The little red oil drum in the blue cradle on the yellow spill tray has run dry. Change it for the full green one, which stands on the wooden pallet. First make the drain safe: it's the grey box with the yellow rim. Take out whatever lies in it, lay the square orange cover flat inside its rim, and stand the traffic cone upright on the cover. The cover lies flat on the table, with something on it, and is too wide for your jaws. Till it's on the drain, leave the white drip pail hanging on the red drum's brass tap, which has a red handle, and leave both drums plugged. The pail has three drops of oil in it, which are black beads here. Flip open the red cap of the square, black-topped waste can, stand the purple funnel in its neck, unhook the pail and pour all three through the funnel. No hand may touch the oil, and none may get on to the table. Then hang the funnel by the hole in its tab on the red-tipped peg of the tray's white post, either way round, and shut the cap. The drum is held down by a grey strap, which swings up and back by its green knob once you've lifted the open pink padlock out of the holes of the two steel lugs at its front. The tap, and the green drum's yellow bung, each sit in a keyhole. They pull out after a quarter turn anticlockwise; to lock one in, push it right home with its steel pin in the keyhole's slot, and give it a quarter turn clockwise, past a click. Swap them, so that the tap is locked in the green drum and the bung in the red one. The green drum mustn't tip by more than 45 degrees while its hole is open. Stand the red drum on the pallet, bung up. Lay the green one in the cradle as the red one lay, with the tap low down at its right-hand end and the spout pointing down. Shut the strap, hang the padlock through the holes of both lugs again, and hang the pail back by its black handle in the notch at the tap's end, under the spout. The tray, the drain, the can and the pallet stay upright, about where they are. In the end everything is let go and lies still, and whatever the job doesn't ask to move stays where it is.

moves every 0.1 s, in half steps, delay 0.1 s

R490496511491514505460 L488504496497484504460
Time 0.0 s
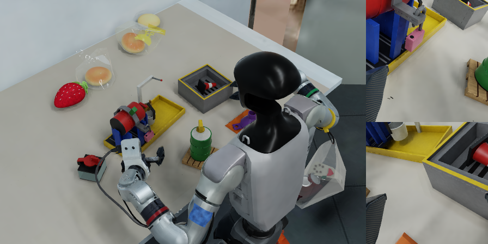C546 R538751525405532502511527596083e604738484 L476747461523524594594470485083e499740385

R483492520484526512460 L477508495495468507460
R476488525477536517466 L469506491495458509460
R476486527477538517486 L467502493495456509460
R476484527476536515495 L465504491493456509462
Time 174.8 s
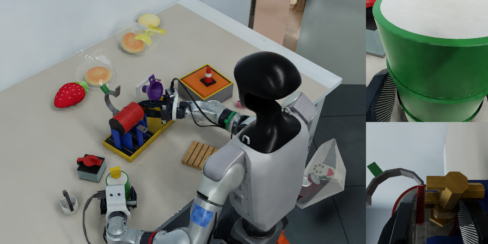C546 R465749505401498511498600500031e551745477 L456765440496521598600498505065e500738381

R500500500500500500489
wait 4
R500474500 L500500500500500500519
R500450500 L500500500500500500519
R507436497502498502490 L498494502502500502514
R511426494505496509490 L495488505503500505500
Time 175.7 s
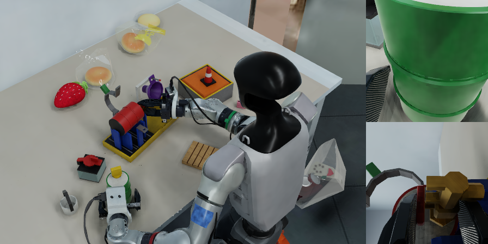C546 R465747505401503511503600500030e551745476 L456767439496524597600496505081e500738380

R526424476517490509490 L495488505
R540426459527486508490 L495490503
R534440463523486509490 L495492503
R534438461527484510490 L498488471
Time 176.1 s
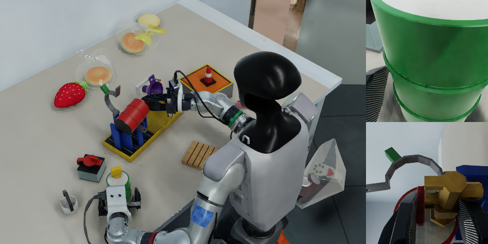C546 R470739501400504506505599510030e554747475 L456766439496523597600497505081e501738380

R539442457529484506490 L503482442502500502500
R536452465523486505490 L502484446
R532454462525484508490 L498476445
R531460468527482506490 L501470437
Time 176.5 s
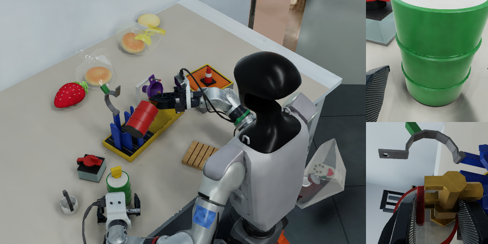C546 R476734495400505498505596526030e557749475 L457764432496522598600498504081e502736377

R526466472523484505490 L500472443
R524472473523482505490e501496508 L506476460
R526474476528480504490e500494512 L512480471502500500500
R527480480536480503490 L540482474502504500500
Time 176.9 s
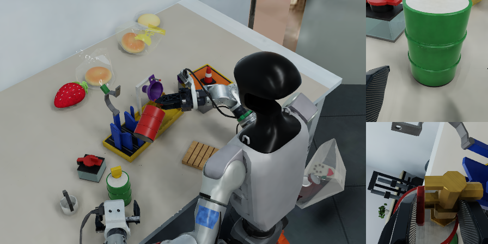C546 R480732490401508489503591542030e559749478 L458760423496522598600498505081e504733374

R527486484538480504490 L563482481502508502500
R518486488523486505490 L550486489502506502500
R512486488519486505490 L552484506504506503500
R512484488517486507490 L559484513502506500500
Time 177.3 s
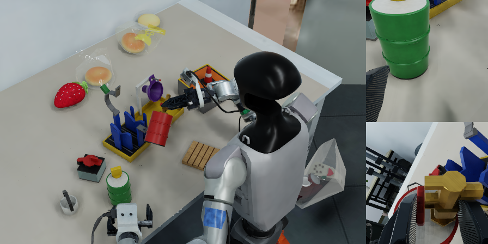C546 R484732487403514480499580561030e561747483 L467757421500521598600499500081e511729368

R516486490521486505490 L579484516500510498500
R516488490522486503490 L569484536500512500500
R514486488524486503490 L559484555502514502500
R514486490524486503490 L553486566500514500500
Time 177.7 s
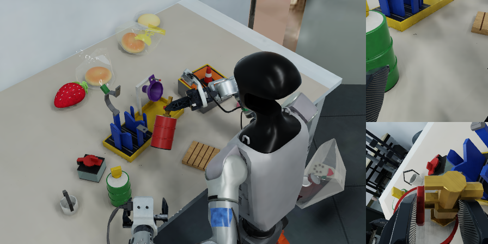C546 R487733485405519475495571571030e562746485 L478754425505520598600499495081e516726366

R509486495513492506490 L538496542498508498500
R509486495513492506490 L536498544496508497500
R511486496516490504490 L539496552497508495500
R515490496522488503490e520480531 L549494566497514495500
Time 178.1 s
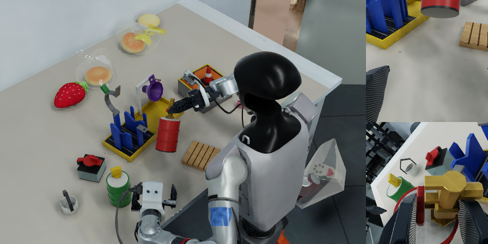C546 R489733483407524471491561578030e563744488 L484751434511520597599501489081e516725365

R508486497514492504490e521484525 L536496546497510495500
R508486499513494506490 L536498546496508497500
R507478495513492508490 L539496552496508497500
R511482496519490505490 L549494568496512497500
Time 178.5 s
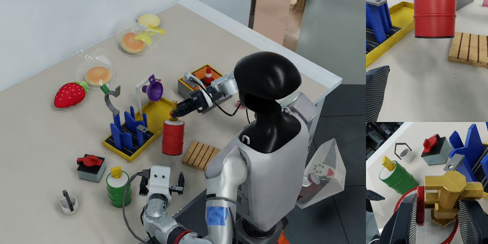C546 R492734481411530467485550585030e566742492 L490749445518520596598501482081e512725366

R506486501514494504490 L536500544497510495500
R508486499514492504490e517480523 L536502544497508495500
R508486501516492504490e519476525 L535500548497508495500
R508484503518494505490 L541496552496510497500
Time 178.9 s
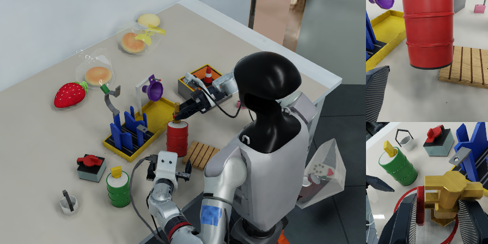C546 R494735480413536465482541589030e567739494 L495747454523520595597500477081e508727369

R503478496511494508490 L538502542495510495500
R499478504505498509490 L527506524495506495500
R507484505515494506490 L517508511497502495500
R514488502526490504490e515470522 L510508499
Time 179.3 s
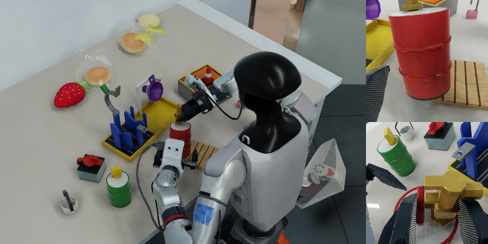C546 R495735478416539463476533591030e569736497 L500746461527521594596501472081e503730373

R516488500534488503490e516462527 L506504499
R512488500528488504490 L506504499
R505482495521490507490 L504504501
R504484503521494505490 L504504499
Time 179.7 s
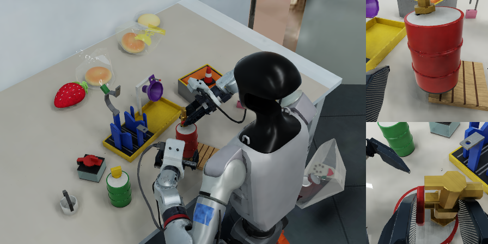C546 R499737476421549463467517593030e571731501 L500746461528521594596499472081e503730373

R505486505521494505490
R507488507522494503490e512466516
R503486508516496504490e514468516
R495480507507500507490
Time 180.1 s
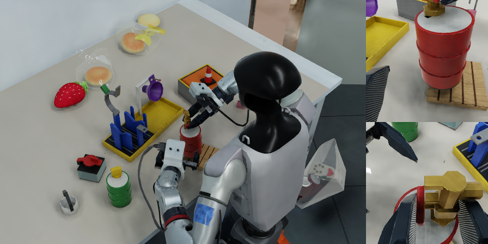C546 R502738475425556465460504591030e571728503 L501746461528521594596499472081e503730373

R489476504499502510490
R488476510497504510490
R488476514496506512490
R488474514496506512490
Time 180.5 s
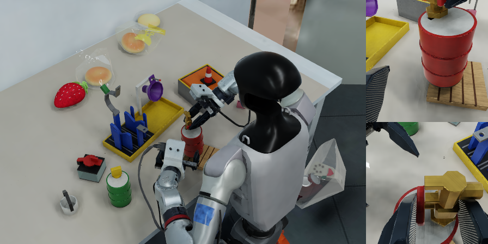C546 R503738474426557463457503590030e572726504 L501747461528521594596499472081e503730373

R487478516499508510490
R492486511499506506490
R497494506
hold
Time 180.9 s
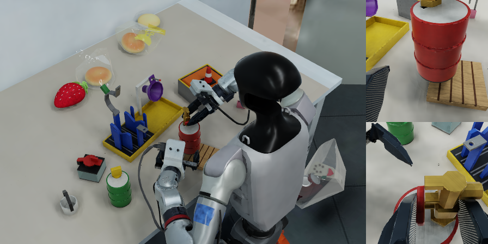C546 R501735476423553466460502592030e572726504 L501747461528521594596499472081e503730373

hold
hold
hold
L508516525500496500500
L517530547500494500500
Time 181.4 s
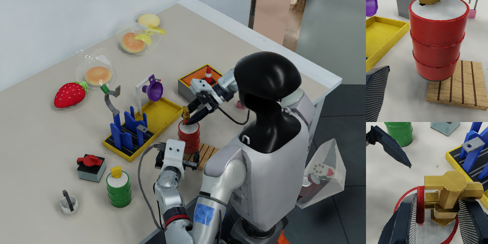C546 R501735476422553466460502592030e572726504 L501747461527521594596499472081e503731373

L517532547498494500500
L514534541494482499500
L511530538494472499500
L514520530496478499500
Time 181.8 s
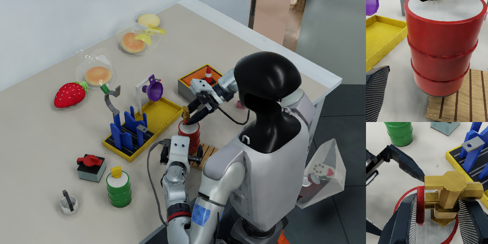C546 R501735476422553466461502592030e572726504 L503751470520520596598498480081e503738379

L510514526498478502500
L507512523498476502500
L508508525500476502500
L508506515498486502500
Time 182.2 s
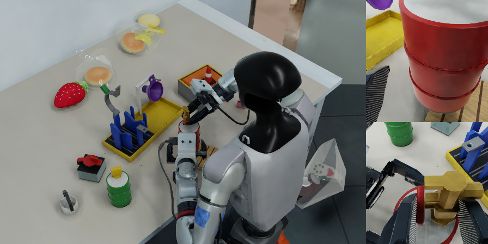C546 R501735476422553466460502592030e572726504 L504753475504521598600498496081e506743383

L508504513498490502500
L506504513500488502500
L508502517500486500500
L508502515500486500500
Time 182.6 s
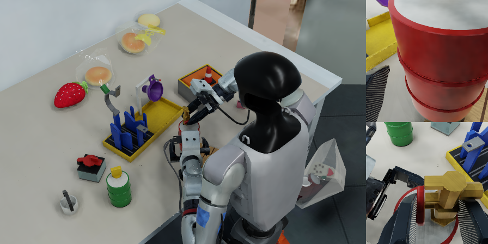C546 R501735476422553466460502592030e572726504 L504754477495522597600499505081e509747386

L508504515500486502500
L508500511500492502500
L507500507e495502509
L506502503
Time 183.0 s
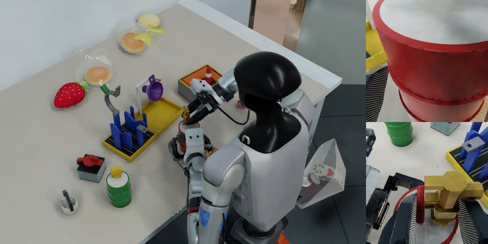C546 R501735476422553466460502592030e572726504 L505755479487522597599499513081e511749389

L508500501
L508498501
L508498503
L506500501
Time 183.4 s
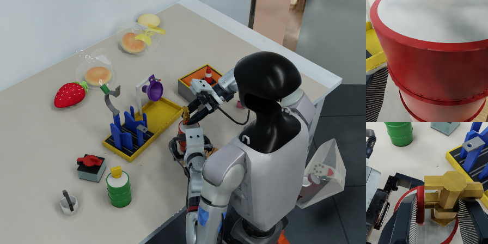C546 R501735476422553466460502592030e572726504 L505755479487523597599500513081e510749389

hold
hold
hold
L500500500500500500470
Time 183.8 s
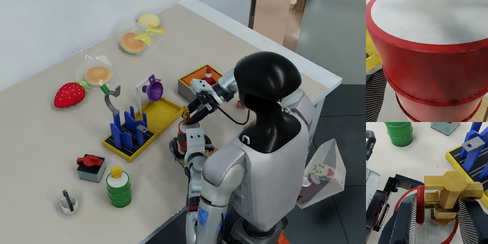C546 R501735476422553466460502592030e572726504 L505755480488522597599500512081e510749389

L500500500500500500470
L500500500500500500482
L502500500500500500488
L500500500500500500488
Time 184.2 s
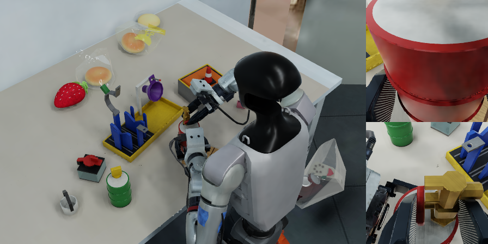C546 R501735476422553466460502592030e573725504 L505755480488522597599500513065e509748389

L500500500500500500488
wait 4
R502500498500484500490 L500500500500514500490
R502500498500468500490 L502500500500530500490
R502500498500458500490 L498500500500540500490
R500498498502456502490 L496498499502540498490
R501498496502454502490 L496498499500540498490
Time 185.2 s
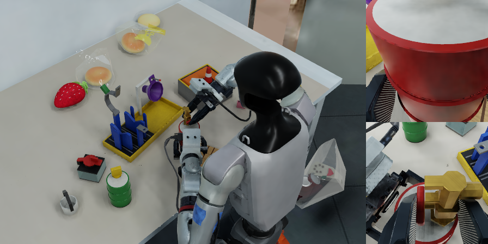C546 R502736476430553452445503584030e574723505 L506755479505523597600500495065e505746388

R501498496502454502490 L496498499500540498490
R501498496502454502490 L496500497500542498490
R502498498502454502490 L498498498500542498490
R502498498500454502490 L496498497500542498490
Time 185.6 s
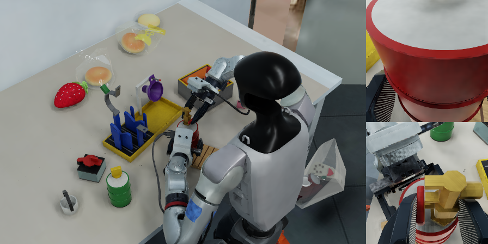C546 R503736475448553433422503563030e571719506 L506755479532522592594500467065e497742390

R502498500500454502490 L496498497500542498490
R502496498500454502490 L494498497500542498490
R502496498499454504490 L494496497500542498490
R500496498500472502490 L496498497500526498490
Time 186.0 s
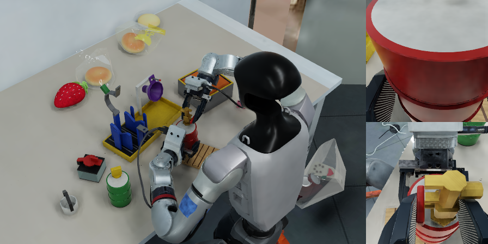C546 R504736475465552422410503543030e566718506 L506755479552523582584499446065e492741394

R498496498500488502490 L496496499502512498490
R498494498 L496492499
R496492499 L495492503
R494492499 L495492503
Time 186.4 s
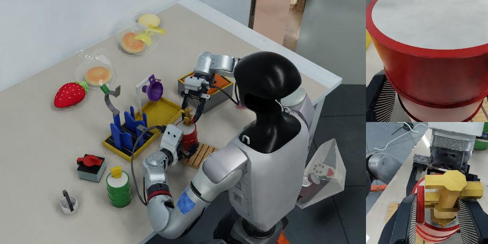C546 R505736475472552419406502534030e563718505 L506756478560522577579499439065e490740396

R494492499 L495492503
R496494497 L496494501
R496494497 L496494501
R496496497 L496496501
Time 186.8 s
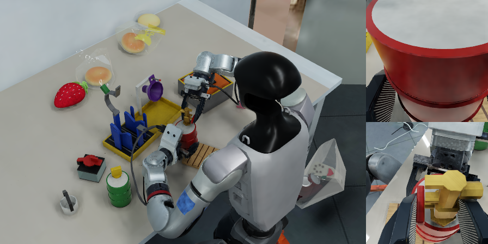C546 R504736475472552420406502534030e563718505 L505755478560522577579499439065e490740396

R498496498 L498496502
hold
hold
R500478498
R500456498
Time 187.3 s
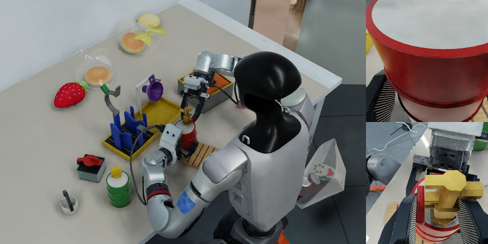C546 R504735475471552420406502535030e563717505 L505755478560521577579499439065e490740396

R500440502500502502490
R499434504498506502490 L501512496
R496440514497516504490e515456508 L499522494490498499490
R495448521497524506490e525460510 L499532492486498500490
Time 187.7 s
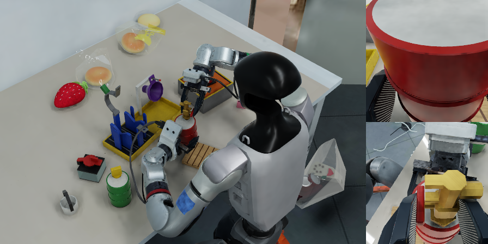C546 R503726476469552421407501537030e563713506 L505753479560519578579500439065e490740397

R512498540497532492490
R521522548496532489490 L497494504
R531530563497536492490 L498496502
R536530572499538494490 L500496502
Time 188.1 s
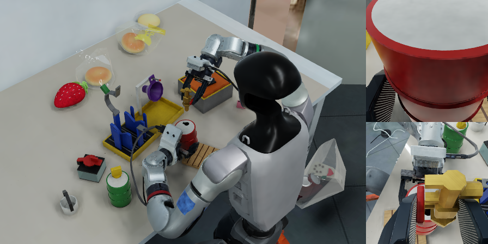C546 R504723483453551428416499555030e571709507 L505755478560522577579498439065e490740396

R534526560499532494490
R534526560499530496490 L517502496500512502490
R537530566497534495490 L534508491497524504490
R533528562499532496490 L538510487497526504490
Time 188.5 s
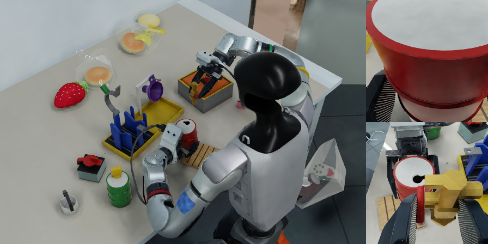C546 R509726493441552438427500569030e579710507 L507755478562522575577499436065e490740397

R530522555499528496490 L536514489495522503490
R529522551499526496490 L534512491496520501490
R531524553499526496490 L529510492496518501490
R526522546499524496490 L525510492496514501490
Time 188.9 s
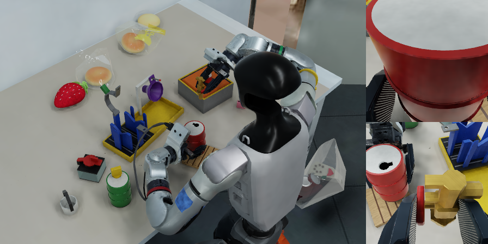C546 R513729502432551448439500580030e586710506 L512756476571525566568501426065e489740399

R520516531499516496490 L517508494498508500490
R514512518497510493490 L517512496498508500490
R512512512497504493490 L517514496498510500490
R513514510497504493490 L513516496498508500490
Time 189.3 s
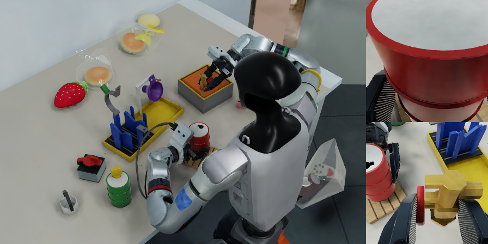C546 R515730505428551453445499584030e589710505 L515757476575526561563501423065e489740400

R511514508499504494490 L508518497
R511514508499504494490 L506518499
R509510507499502494490 L504520499
R507508507 L502522498
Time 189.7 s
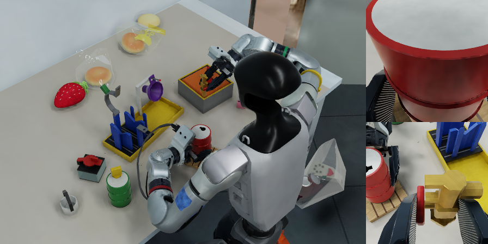C546 R515731506428551453446500584030e589710505 L516759475576526559561501421065e489741401

R504506503 L504520499
L504514499
L505510497
L505506497
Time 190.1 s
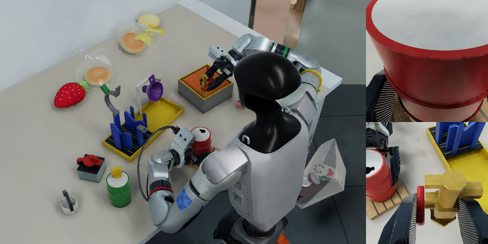C546 R516731507429552454446501584030e589710505 L516761476576526559561501421065e490742401

L505506497
L504504499
L504504499
L502504498
L502504498
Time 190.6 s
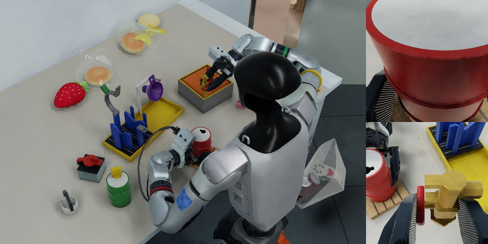C546 R516731507429553454446501584030e589711505 L517762476576526559561501421065e490742401

L502504498
L502504498
L500504498
L500504498
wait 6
L500502498498502500519
L500502498498502500519
L498498502500500502514
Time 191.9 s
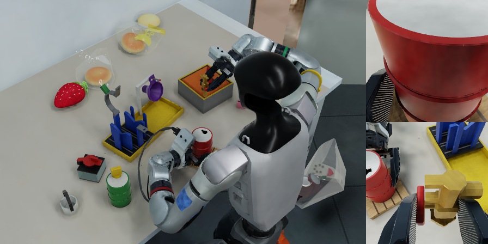C546 R516731507429553454446501584030e589711505 L517762475577526558560499420074e490742401

L497494506
L497494504
L497494504
L498496502
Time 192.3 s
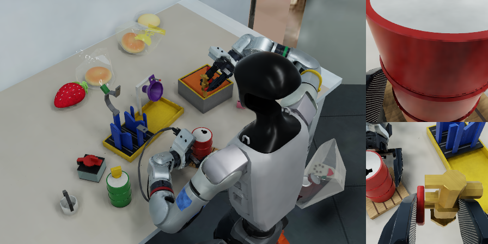C546 R516731507429553454446501584030e589711505 L517763475577527558560499420081e490742401

L498496502
hold
hold
hold
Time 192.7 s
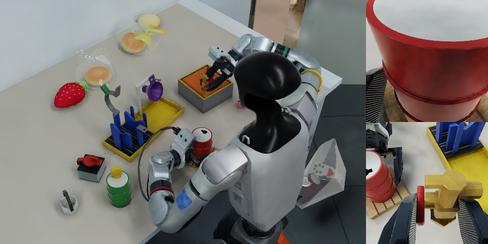C546 R516731507429553454446501584030e589711505 L517762475577527558560500420081e490742400

L479492481503484496500
L457484459505470493500
L465482466505474493500
L468466469509476495500
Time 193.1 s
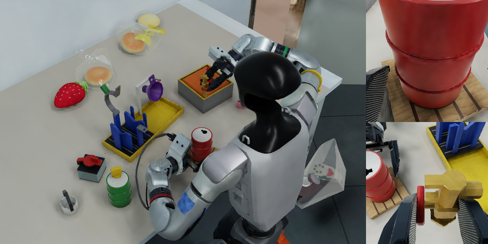C546 R516731507429553454446501584030e589711505 L512762470570525567570498428081e492739393

L465460461507474495500
L463464452503474494500
L452448459504468499500
L436440456500462500500
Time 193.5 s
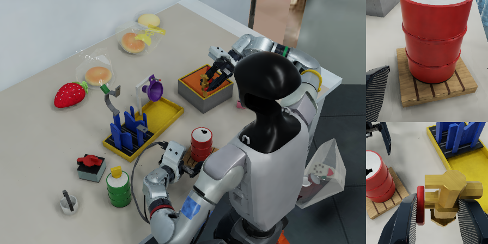C546 R516731507429553454446501584030e589711505 L507757463560523576579497439081e494734383

L430442455498460502500
L428440465500462502500
L443452475502470502500
L441456473500470502500
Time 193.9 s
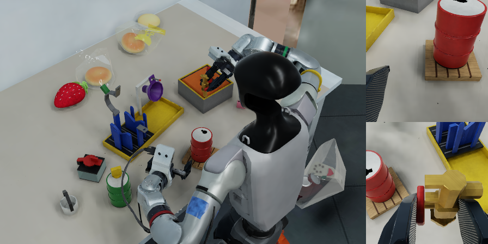C546 R516731507429553454446501584030e589711505 L496749455541526587591496458081e497723373

L438456471498468502500
L442460471496470501500
L440458471497470504500
L434458466495468503500e529476480
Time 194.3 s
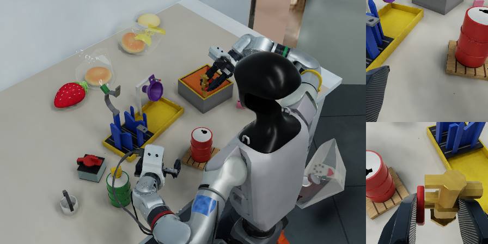C546 R516731507429553454446501584030e589711505 L487742450526529592597496475081e500715369

L440462469495470503500
L436466466495468503500
L433470460494464501500
L439476463494468501500
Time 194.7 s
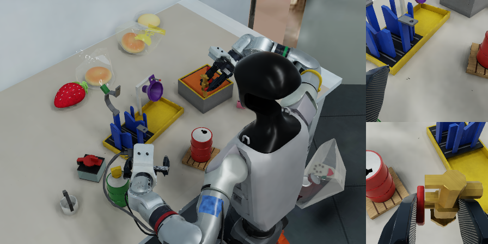C546 R516731507429553454446501584030e589711505 L476736444506532595600497494081e504712366

L433490460494466501500
L431504458494464501500
L439512459492466499500
L451520464494474499500
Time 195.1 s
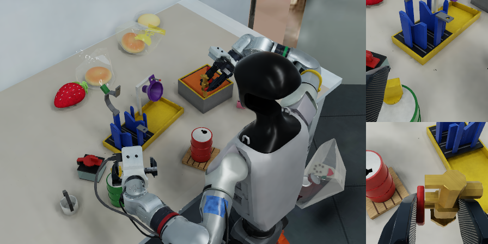C546 R516731507429553454446501584030e589711505 L467734439491534594599498510081e507710365

L460526470494478499500
L464532472494480499500
L471532476494484501500
L475528476494486501500
